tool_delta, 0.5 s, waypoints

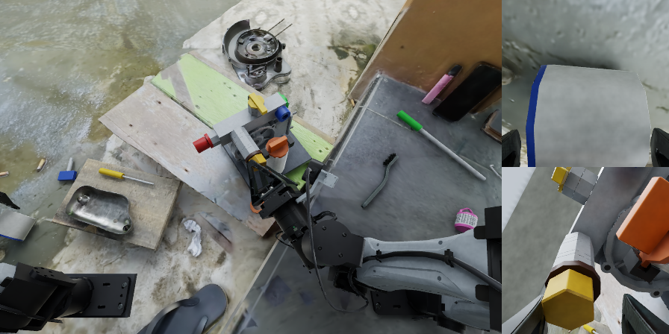R 18 414 172, -53 1 85, 43 87 26, 51. L -654 624 107, 16 98 -15, 30 9 95, 85. Camera 692, 0 92 39, 100 0 0

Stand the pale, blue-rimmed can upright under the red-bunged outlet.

R500500500500500500499 L492501504499497501499
